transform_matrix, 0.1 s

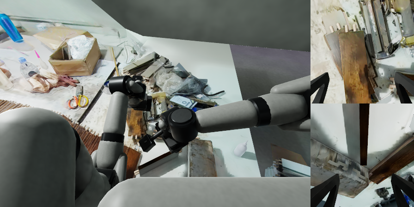R 364 -3 131, 7 -15 -99, 89 46 -1, 71. L 547 141 136, 47 -5 -88, -10 -99 0, 89. Base. Camera 62 58 642, 70 0 -71, 0 -100 -1
right matrix: -0.459 0.886 0.067 0.364 0.874 0.464 -0.148 -0.003 -0.162 -0.009 -0.987 0.131; gripper: 0.071
left matrix: 0.878 -0.104 0.467 0.547 -0.093 -0.995 -0.047 0.141 0.470 -0.002 -0.883 0.136; gripper: 0.089
base: 0.000 0.000 0.000

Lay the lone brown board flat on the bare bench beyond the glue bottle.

right matrix: -0.461 0.883 0.085 0.360 0.864 0.469 -0.183 0.004 -0.201 -0.011 -0.979 0.119
left matrix: 0.877 -0.106 0.468 0.547 -0.094 -0.994 -0.048 0.141 0.471 -0.002 -0.882 0.135
